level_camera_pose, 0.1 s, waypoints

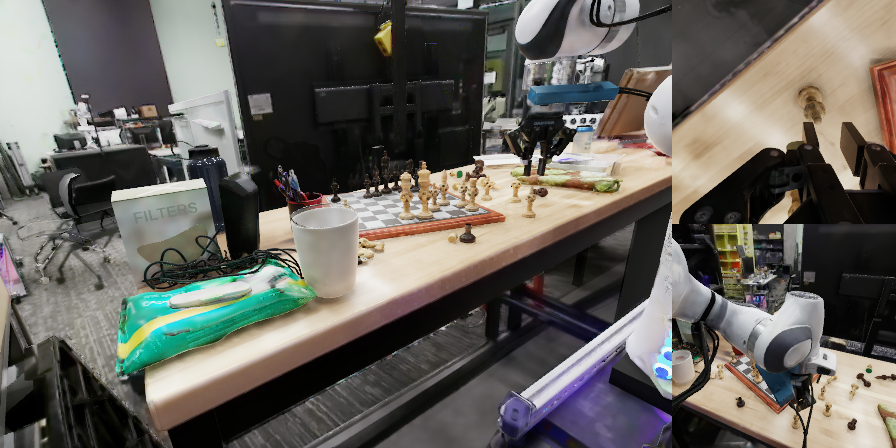R 425 158 730, -1 100 1, -99 -1 13, 24. Camera 266, -3 32 95, 100 8 0
R606540432499600501401499513024

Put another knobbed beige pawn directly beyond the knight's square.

R606547433500600500401500513024
